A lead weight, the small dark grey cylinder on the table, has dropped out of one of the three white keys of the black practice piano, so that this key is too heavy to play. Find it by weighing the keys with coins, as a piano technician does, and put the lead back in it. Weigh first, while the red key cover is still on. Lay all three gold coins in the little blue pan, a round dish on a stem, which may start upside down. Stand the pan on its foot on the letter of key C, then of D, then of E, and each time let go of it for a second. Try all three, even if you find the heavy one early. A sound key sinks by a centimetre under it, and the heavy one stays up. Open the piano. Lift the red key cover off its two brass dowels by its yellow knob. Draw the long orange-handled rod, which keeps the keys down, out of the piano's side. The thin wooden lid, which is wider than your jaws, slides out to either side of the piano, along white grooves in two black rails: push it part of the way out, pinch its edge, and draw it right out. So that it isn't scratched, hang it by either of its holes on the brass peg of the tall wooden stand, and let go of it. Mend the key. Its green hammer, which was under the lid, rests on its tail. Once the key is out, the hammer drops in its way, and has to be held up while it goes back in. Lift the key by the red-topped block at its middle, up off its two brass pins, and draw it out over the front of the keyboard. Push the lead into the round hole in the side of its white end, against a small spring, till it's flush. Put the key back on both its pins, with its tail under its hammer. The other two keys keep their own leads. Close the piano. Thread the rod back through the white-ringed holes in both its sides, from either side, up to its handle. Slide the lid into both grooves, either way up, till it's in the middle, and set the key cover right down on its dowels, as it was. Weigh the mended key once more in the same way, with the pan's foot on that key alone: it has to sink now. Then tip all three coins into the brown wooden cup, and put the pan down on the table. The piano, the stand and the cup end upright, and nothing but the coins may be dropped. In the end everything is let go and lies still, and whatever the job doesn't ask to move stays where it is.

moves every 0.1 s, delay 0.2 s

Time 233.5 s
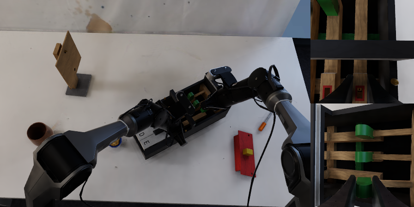C563 R538693348451586514581539545018 L516705335539590521548500412016

L499502501
L499502501
L499502501
L499502501
L499502501
L499502501
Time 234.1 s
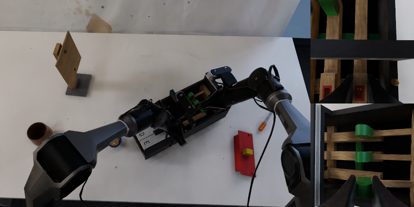C563 R538693348451586514581539545018 L516705335539589522548500412016

L498501501
hold
hold
hold
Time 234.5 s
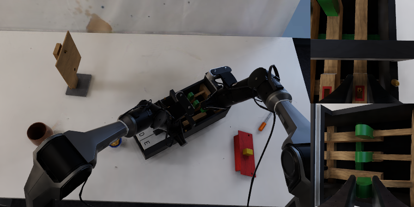C563 R538693348451586514581539545018 L516706335540589522548500412016

L499501500500500500514
L499501500500500500512
L499501500500500500509
hold
hold
